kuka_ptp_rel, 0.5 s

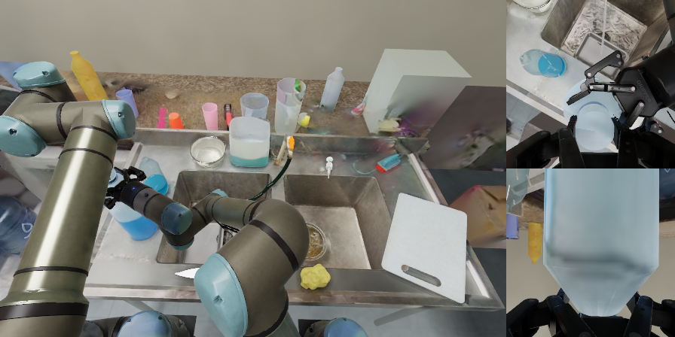R joints 136 -57 100 -218 -76 -1, 397 454 324, 49 87 -10, -87 49 0, 73. L joints 98 -101 93 -83 -90 -111, 388 440 367, 0 1 -100, -87 -50 0, 47. Camera -57 2 951, 63 0 -77, 3 -100 3

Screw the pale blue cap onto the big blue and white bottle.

R: GRIP(33.3)
L: PTP_REL {A1 0.00, A2 -0.09, A3 1.17, A4 -1.07, A5 -0.01, A6 0.00}
L: GRIP(6.3)
